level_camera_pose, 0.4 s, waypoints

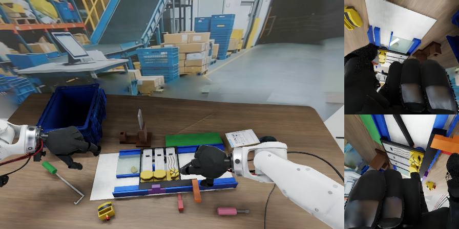R 74 584 298, -28 96 -5, 86 23 -45, 52, tips -30 -110 194, -23 -180 195, -19 -128 102, 4 -122 105, 16 -120 95. L -285 545 332, 42 85 -32, 63 -2 78, 44, tips -27 107 196, -26 167 200, -21 118 118, -1 113 120, 10 115 110. Camera 684, 0 71 70, 100 1 0
R518646325472596495586523455052t500500500i500500500m500500500r500500500l500500500 L429636333542585468563498578044t500500500i500500500m500500500r500500500l500500500

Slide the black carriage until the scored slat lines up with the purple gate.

R519649315503599516599499484045t503498500i502503500 L427636333538586467565500576043t499499500i499501500
